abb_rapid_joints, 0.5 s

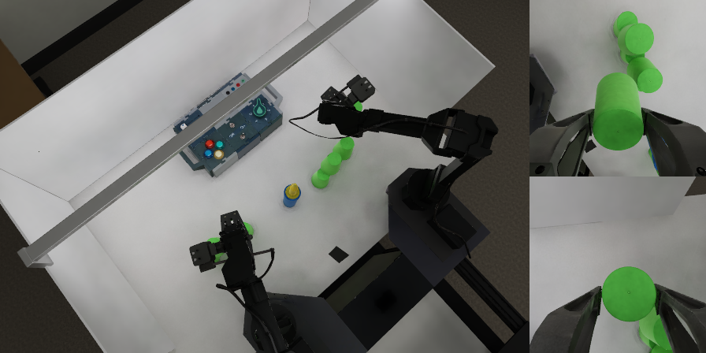R joints 26 5 20 -34 88 130, 316 -271 242, -5 -64 -77, -100 8 -1, 50. L joints -18 -24 37 0 76 -85, 221 229 254, 1 -1 -100, 93 -38 1, 50. Camera 120 227 1275, 19 -16 -97, -64 -77 0
T_ROB_R: MoveAbsJ [25.6,5.4,19.9,-34.2,88.0,130.2], vmax, fine, tool0;
T_ROB_R: g_MoveTo 50.3;
T_ROB_L: MoveAbsJ [-17.5,-23.5,36.6,0.1,76.1,-85.4], vmax, fine, tool0;
T_ROB_L: g_MoveTo 49.7;

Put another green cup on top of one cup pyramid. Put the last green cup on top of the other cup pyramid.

T_ROB_R: MoveAbsJ [38.9,2.3,19.3,-30.0,96.8,136.2], vmax, fine, tool0;
T_ROB_R: g_MoveTo 9.0;
T_ROB_L: MoveAbsJ [-9.6,-15.9,28.4,0.1,76.8,-82.8], vmax, fine, tool0;
T_ROB_L: g_MoveTo 7.4;
